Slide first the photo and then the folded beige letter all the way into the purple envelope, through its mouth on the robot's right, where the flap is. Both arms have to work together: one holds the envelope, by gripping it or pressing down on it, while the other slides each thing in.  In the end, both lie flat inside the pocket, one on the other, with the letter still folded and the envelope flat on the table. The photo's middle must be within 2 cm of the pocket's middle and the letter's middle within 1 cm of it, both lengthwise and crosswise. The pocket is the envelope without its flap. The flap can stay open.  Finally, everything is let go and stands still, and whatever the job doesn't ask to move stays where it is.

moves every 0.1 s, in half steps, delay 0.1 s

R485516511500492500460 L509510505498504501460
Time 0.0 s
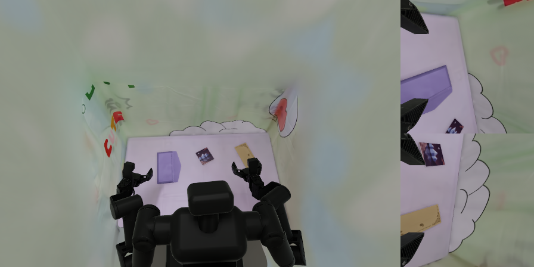C561 R567796378487557581598497518108e603782256 L424801371518560578598499478108e436787251

R468532522501484502460 L515522508498508501460
R457548525499476503460 L522530514496512502460
R453554527498472501460 L526536512496512502460
R463546524498476501472 L523530511496512502460
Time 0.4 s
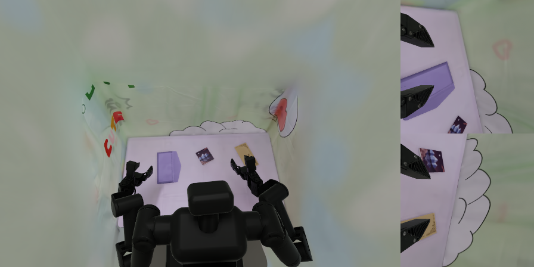C561 R561802383477556580596498529068e608779259 L427805373522562576596500473067e434787251

R461542525500476500482 L523532511496512502460e471490500
R456546530501472502492 L527536514497516504460e467488505
R464540522500478500500 L520532508496512502465
R468540522500478500500 L522534509495512503477
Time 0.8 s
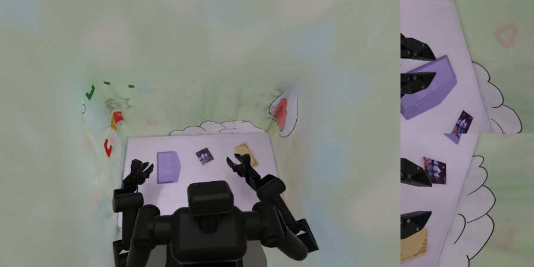C561 R553810388463555575589499546046e615776266 L432811376527563572593501464016e429786252

R457544527501470502500 L527536516495516504491
R475534521500480500500 L521526512496512502500
R473534522500478500500 L520528510496512502500
R461540525501470502500 L525532515496516502500
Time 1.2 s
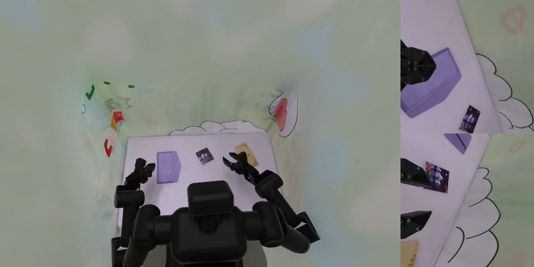C561 R546817392450554568580499560045e618775274 L436817378532566568590501456000e426785255

R463548529501466502500 L527540516495520503500
R462544527501466502500 L525538515495520504500
R466542527501466502500 L525536515495520504500
R466540527501466502500 L524536513495520503500
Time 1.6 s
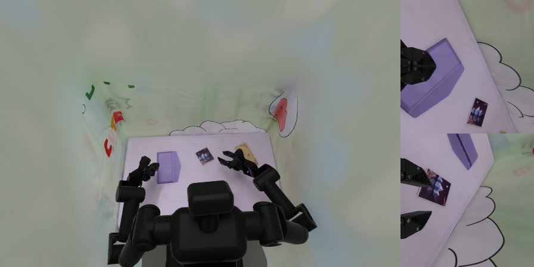C561 R537826397434553554563501577045e617775285 L441824381539569561584501445000e421784259

R470538525501468502500 L521534512495520503500
R470534521502468504500 L521534512495518504500
R474530519502466504500 L519532513495518504500
R475530518501468502500 L519528511495518503500
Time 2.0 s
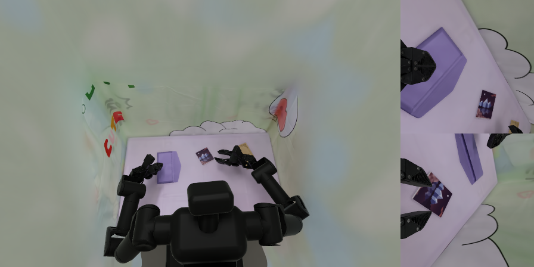C561 R531833400422551536542501591045e613777297 L446831383545572553575501434000e417783265

R485516516503482501500 L508516507496512502500
R485512511503482501500 L507514506497512504500
R486516504501476502500 L510518506497514504500
R486514509501480502500 L510516506497512504500
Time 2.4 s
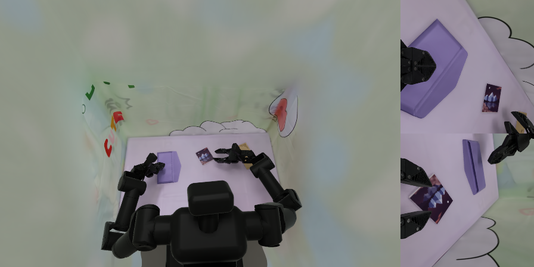C561 R528837401416549522526500597045e607778307 L448835384549574546569500427000e414782270

R491512509500484500500 L507514506498510501500
R491510504500484500500 L506512504498510501500
R492508506501484502500 L504512503496508502500
R491508504501484502500 L504510505497508504500
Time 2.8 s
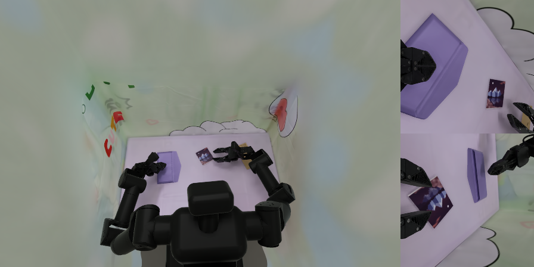C561 R526840402413549512514500599045e600777315 L450838385551575542563500423000e412781274

R494506505500490500500 L503506505499506503500
R494506505500490500500 L504506503498508501500
R494508501501484502500 L504510503498508501500
R494504501501490502500 L502506504
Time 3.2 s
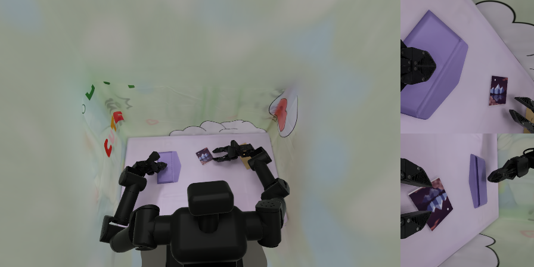C561 R525841402412548504504500600045e595776321 L451840386552576538559499419000e411780277

R496500506
hold
hold
hold
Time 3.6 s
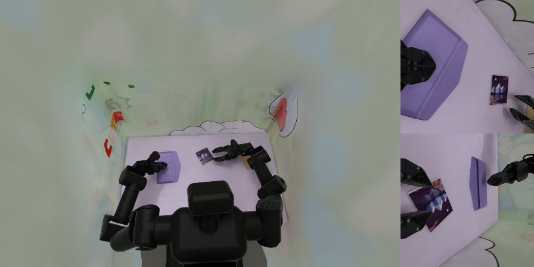C561 R525842403412548502502500600045e591775325 L451840386553576537558499419000e411780278

hold
R473504504 L500510500
R454510506 L500516500
R454508506 L502516499
R469512506 L502512499
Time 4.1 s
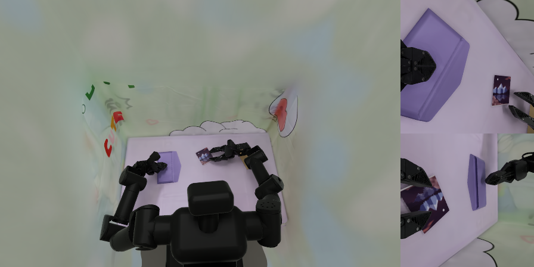C561 R519843403412548501501500600045e587775326 L451842386552577537558499419000e411780278

R477516507 L502512499
R478516504 L502512499
R480512505 L504510498
R485510505 L502508499
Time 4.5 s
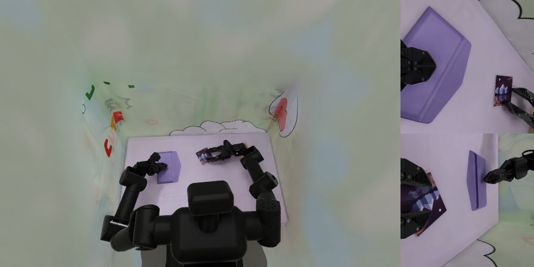C561 R515846404412547501501500600045e580773330 L451844386552577537558499419000e412780278

R488508503 L503506501
R493504503 L503504501
R498506501 L503504501
R501510502 L500508500
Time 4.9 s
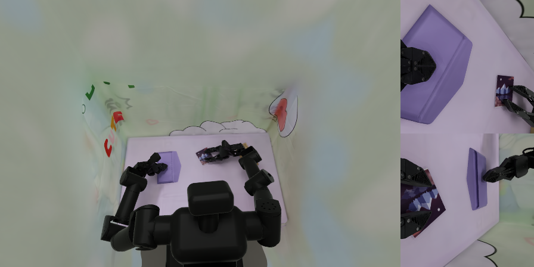C561 R513847404412548502502500600045e575771333 L451845386553577537558499419000e412781278

R501508502 L502506499
R501506502 L502506499
R503508501 L499506498
R503508501 L499506498
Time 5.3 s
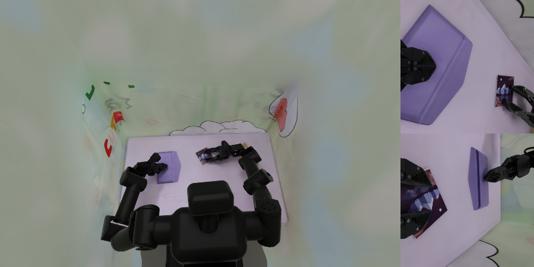C561 R513848404413548502502499600045e574771334 L451846386553576537558500418000e412781278

R503508501 L501506497
R503508501 L501506497
R503508501 L499506498
R503506501 L499506498
R503506501 L501506497
R503506501 L501506497
R503506501 L499506498
R496508495499504498500 L499506498
R488510493499508498500 L501506497
R475510481497516499500 L500506496
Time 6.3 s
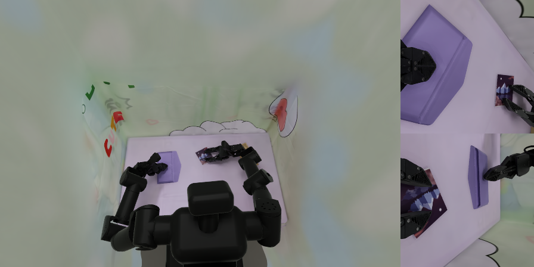C561 R512848405412548504504499600045e575772332 L451846386553576537558500418000e412781278

R473512466498520496500e599566391 L498506496
R463510446498522496500e587560385 L499506498
R449512431497522499500e558546397 L501506497
R447512435496520502500 L500506496
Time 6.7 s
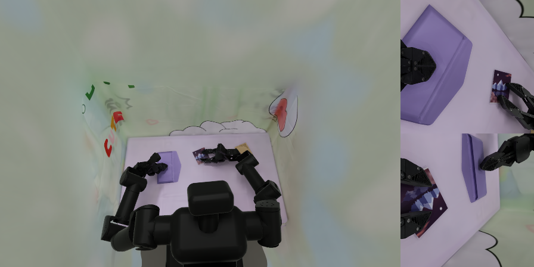C561 R506848403414548518520498598045e587781317 L451846386553576537558500418000e412781278

R452512445497522499500 L498506496
R453512452497522499500 L499506498
R457512452496520500500 L501506497
R470514465496512500500 L500506496
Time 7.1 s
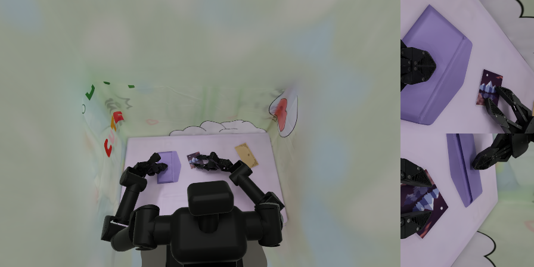C561 R496848396418547533536498593045e590787304 L451846386553576537558500418000e412781278

R473512471497510499500 L498506496
R476512478496510497500 L501506497
R475514474495508498500 L501506497
R478512477497506499500 L498506496
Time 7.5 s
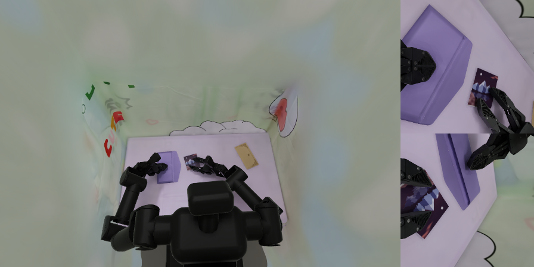C561 R491848393421547540544498590045e588789298 L451846386553576537558500418000e412781278

R483512477497506499500 L498506496
R483514479 L501506497
R484514481e503498505 L501506497
R486514485e505496511 L500506496
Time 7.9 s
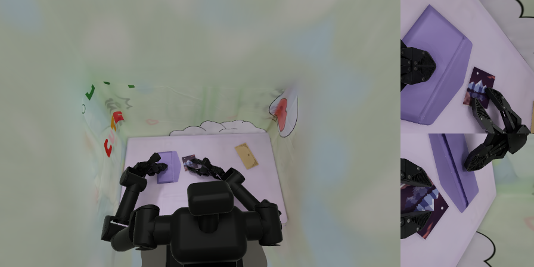C561 R487848391423547543548499588045e586790296 L451846386553576537558500418000e412781278

R491512486 L498506496
R495512489 L499506498
R498512490 L501506497
R499512489 L500506496
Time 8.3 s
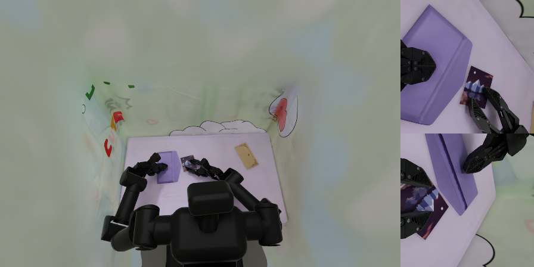C561 R485848390423547543548499588045e587790297 L451846386553576537558500418000e412781278

R499512489 L500506496
R499514489 L501506497
R500514491 L499506498
R500512491 L498506496
R502512490 L500506496
R502512490 L500506496
R501514475 L500506496
R503514461 L499506498
R502504468 L499506498
R499494485 L500506496
R504488494497488499500 L500506496
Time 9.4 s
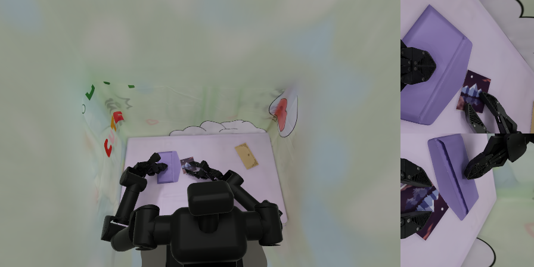C561 R485848386423548542547499588045e588790295 L451846386553576537558500418000e412781278

R510482498500476500500 L500506496
R529482510503470501500 L498506496
R542482513503466501500 L498506496
R554492516502466499500 L501506497
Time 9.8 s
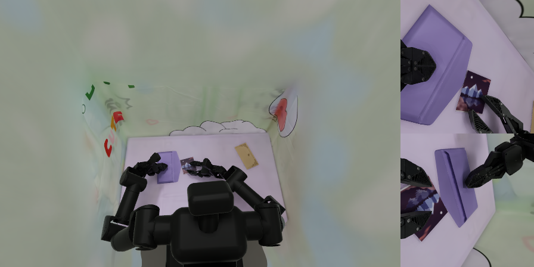C561 R488846384416548528531500595045e592787300 L451846386553576537558500418000e412781278

R559494521502468499500 L501506497
R555502518500468500500 L500506496
R551504518501466502500 L500506496
R535508517501470502500 L500506496
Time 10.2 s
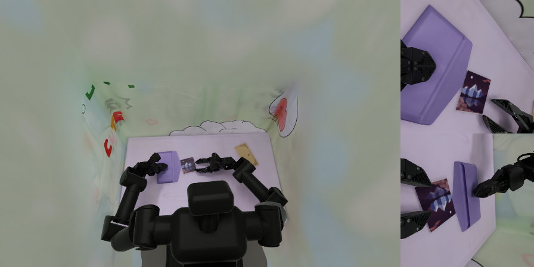C561 R498846386412547506507500600045e594782310 L451846386553576537558500418000e412781278

R518508514502474499500 L498506496
R502510508502484499500 L500506496
R494512507 L500506496
R489508501 L500506496
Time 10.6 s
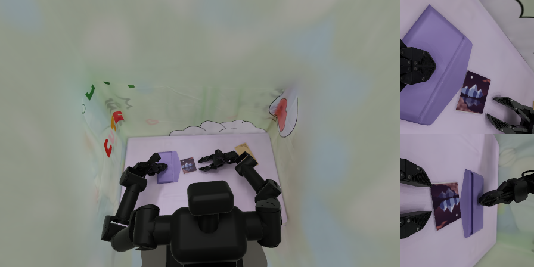C561 R502848388412547494492499600045e587780320 L451846386553576537558500418000e412781278

R488506497 L501506497
R484506494 L500506496
R481506493 L500506496
R477506493 L498506496
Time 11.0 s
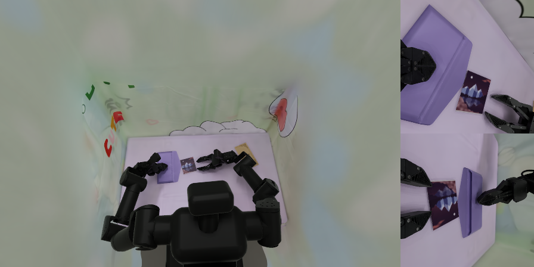C561 R499848388412546494492498600045e585780321 L451846386553576537558500418000e412781278

R474506492 L500506496
R474506492 L500506496
R479506492 L500506496
R483506493 L500506496
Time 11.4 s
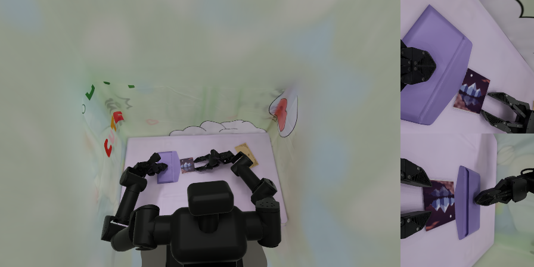C561 R495848388412546494492498600045e583780321 L451845386553576537558500418000e412781278

R490506494 L498506496
R490506494e502494508 L500506496
R488506494e500494509 L500506496
R490506494 L500506496
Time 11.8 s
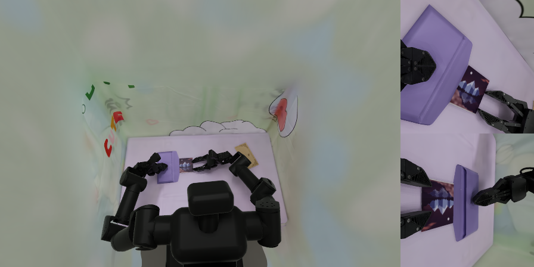C561 R492848387411546494492499600045e582780322 L451845386553576537558500418000e412781278

R491506495 L500506496
R494506496 L500506496
R497506495 L498506496
R502506495 L500506496
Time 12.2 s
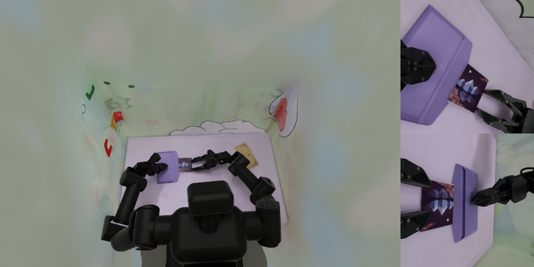C561 R490848387412546494492498600045e581780322 L451845386553576537558500418000e412781278

R502506495 L500506496
R502506495 L500506496
R502506495 L500506496
R503506496 L500506496
R503506496 L500506496
R503506496 L498506496
R494506496 L500506496
R482506495499502498500 L500506496
R471506494 L500506496
R466506489 L500506496
R464506490 L500506496
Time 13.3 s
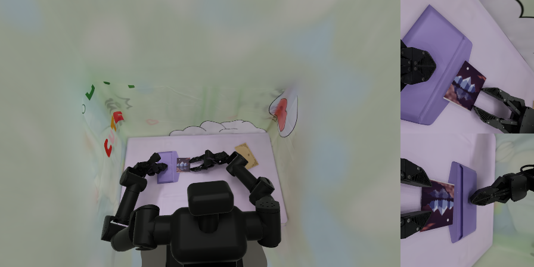C561 R486848387412547495493498600045e580780322 L451845386553576537558500418000e412781278

R465506492 L500506496
R466506494 L500506496
R466506494 L500506496
R466506494 L500506496
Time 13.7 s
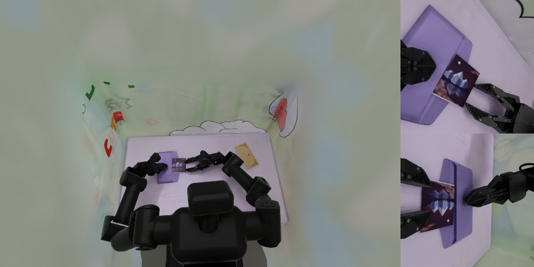C561 R479848386412546494493498600045e576780323 L451845386553576537558500418000e412781278

R466506494e480492514 L500506496
R466508494e481490516 L500506496
R468508493 L498506496
R465506492 L500506496
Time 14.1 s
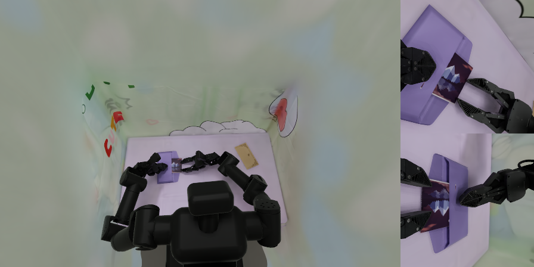C561 R472848386412546495493499600045e572779325 L451845386553576537558500418000e412781278

R467506491 L500506496
R465506492 L500506496
R462506489 L501506497
R462508489 L501506497
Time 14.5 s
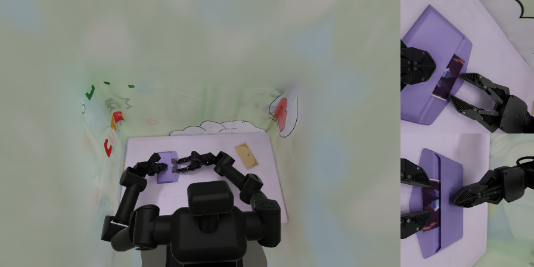C561 R465848385412546495493499600045e567778326 L451846386553576537558500419000e412781278

R468508493 L501506497
R480508494 L501506497
R486508493 L500506496
R486508493e487490510 L500506496
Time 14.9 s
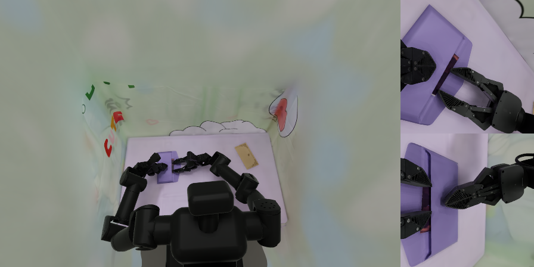C561 R460848385412546495493499600045e562777327 L451846386553576537558500419000e412781278

R486508493e488488512 L501506497
R493508494 L501506497
R497508495 L501506497
R499508494 L500506496
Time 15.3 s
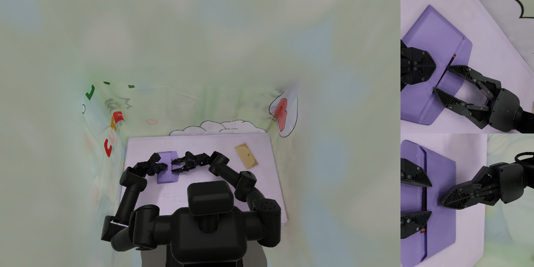C561 R458848385412546494493498600045e561776328 L451846386553576537558500419000e412781278

R508494494 L500506496
R517482494 L501506497
R514484498 L501506497
R504488505 L500506496
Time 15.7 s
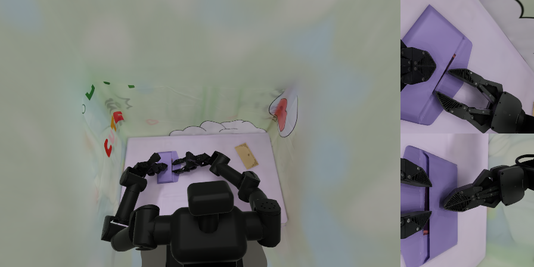C561 R460848384413548494493499600045e565777328 L451846386553576537558500419000e412781278

R497490504 L500506496
R497490504 L501506497
R497492504 L501506497
R497492504 L500506496
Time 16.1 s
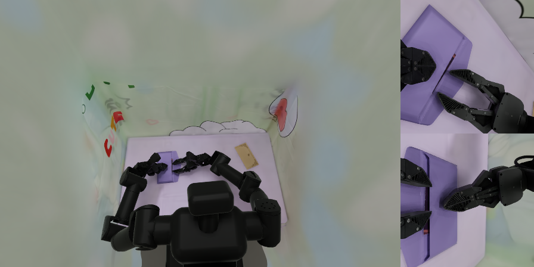C561 R460847384412548494492499600045e566777328 L451846386553576537558500419000e412781278

R497494504 L500506496
R499494503 L501506497
R499496503 L501506497
L500506496
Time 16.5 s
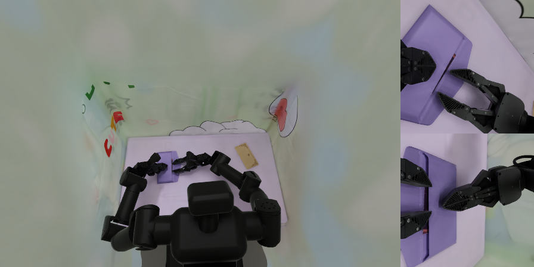C561 R460847384412547494493499600045e567777328 L451846386553576537558500419000e412781278

L500506496
L501506497
L501506497
R517492503500508500500 L500506496
R532484507498518501500 L500506496
R558484506498522501500 L501506497
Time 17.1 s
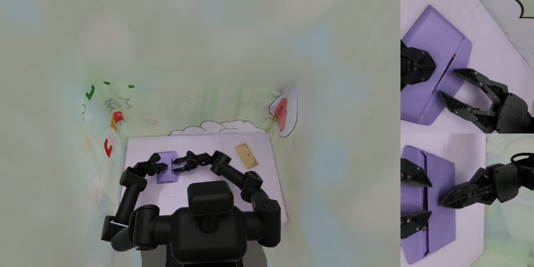C561 R462845385412547498497499600045e571777327 L451846386553576537558500419000e412781278

R568484503500524500500 L501506497
R561488502500520500500 L500506496
R560488500500518500500 L500506496
R566490504500520500500 L501506497
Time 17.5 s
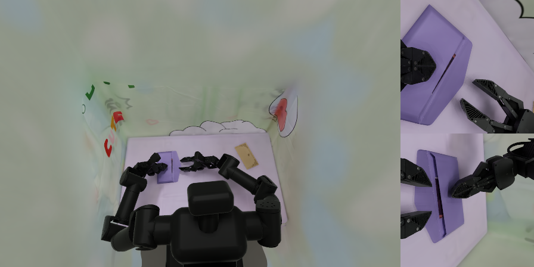C561 R473842387413547512513499599045e587779320 L451846386553576537558500419000e412781278

R564494505500518500500 L501506497
R564496505498516501500 L500506496
R570494507498518501500 L500506496
R565496507499516498500 L501506497
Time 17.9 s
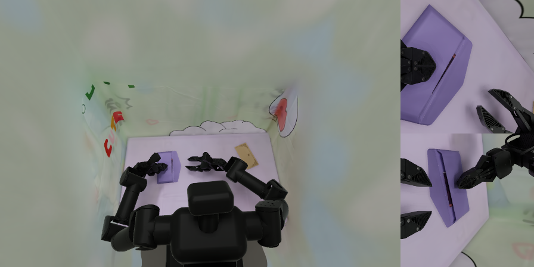C561 R486839389414546523526499597045e598779314 L451846386553576537558500419000e412781278

R563498503499514498500 L501506497
R570496507500516500500 L500506496
R568500508500516500500 L500506496
R564500505499514498500 L500506496
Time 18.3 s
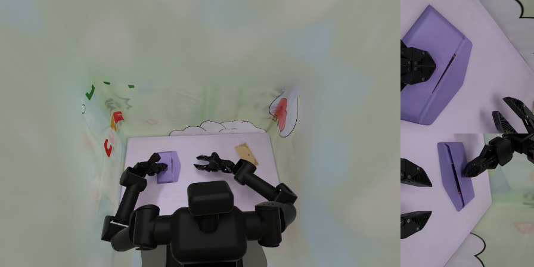C561 R499838391418547532536499593045e607776309 L451846386553576537558500419000e412781278

R567498506500514500500 L501506497
R565500507500514500500 L501506497
R567502506499514498500 L500506496
R570500507499516498500 L500506496
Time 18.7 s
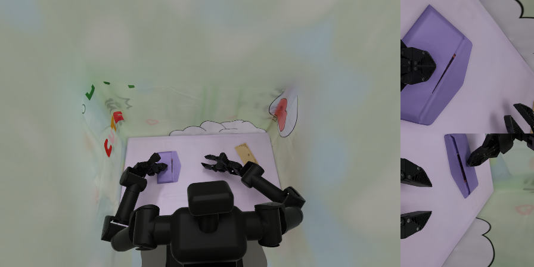C561 R512838393421547540545500589045e614774304 L451846386553576537558500419000e412781278

R565500507500514500500 L500506496
R564502505498514501500 L501506497
R570502507499516498500 L501506497
R565502507499514498500 L500506496
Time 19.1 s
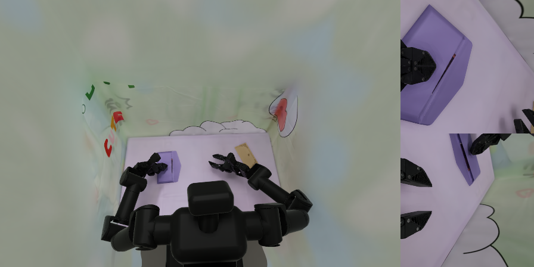C561 R525837395426547548555500584045e619771299 L451846386553576537558500419000e412781278

R564502505500514500500e518492472 L500506496
R571504509500516500500e517492470 L500506496
R565506507499514498500 L501506497
R565506507499514498500 L501506497
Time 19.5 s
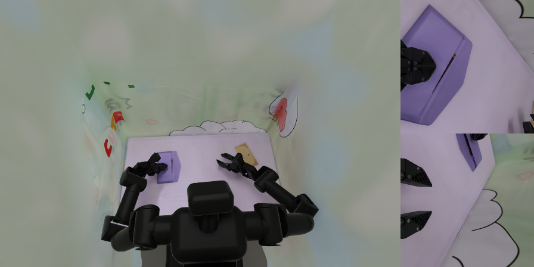C561 R538837398432547556563500578045e623768294 L451846386553576537558500419000e412781278

R571504509500516500500 L500506496
R567506506500516500500 L500506496
R566508504499516498500 L500506496
R571508506499518498500 L500506496
